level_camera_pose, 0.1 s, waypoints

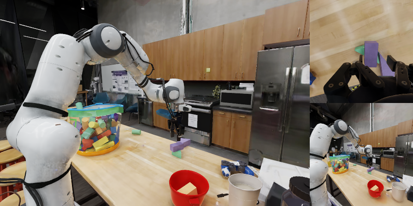R 111 351 839, -2 100 1, -46 -2 89, 60. Camera 459, -1 16 99, 100 3 0
R528588460498600501454498589060

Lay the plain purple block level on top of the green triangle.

R526567456500600500454500589087
